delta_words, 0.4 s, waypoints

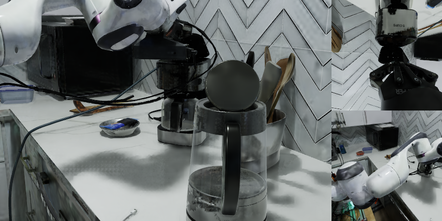R 36 80 1139, 34 32 88, -94 2 35, 0. Camera 404, 0 25 97, 100 0 0

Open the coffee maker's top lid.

R right 31 up 60 away 76 tipaway 3 cw 1 close 1
